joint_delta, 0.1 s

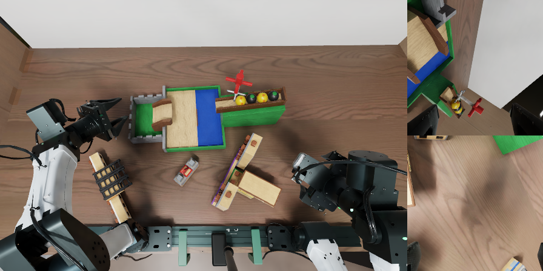R joints 3 40 53 -72 -2 -57, 168 -239 223, 52 4 -85, 74 -52 42, 89. L joints 28 83 52 -19 56 -71, 361 290 213, 72 -56 -42, 57 11 82, 58. Camera 60 37 806, 34 2 -94, 0 -100 -2

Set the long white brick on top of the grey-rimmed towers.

R494506489501510485501 L555536548428476544499
